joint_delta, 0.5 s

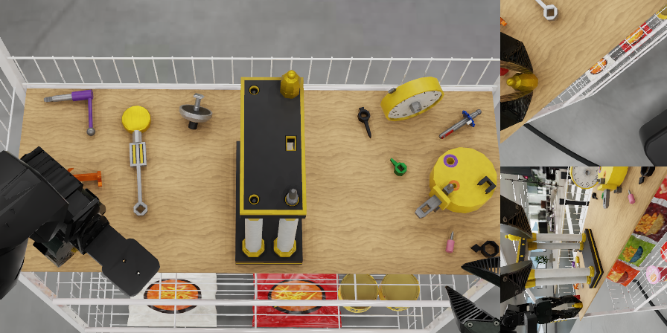R joints -45 -88 87 -120 119 15 -9, 425 -196 188, 60 72 -34, -77 64 1, 28. L joints -73 44 -100 -85 -16 7 -68, 509 256 30, 8 11 -99, -78 63 1, 21. Camera 238 30 1025, 35 0 -94, 1 -100 0

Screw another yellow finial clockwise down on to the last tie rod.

R500500500500500500500501 L479521509440505529465479
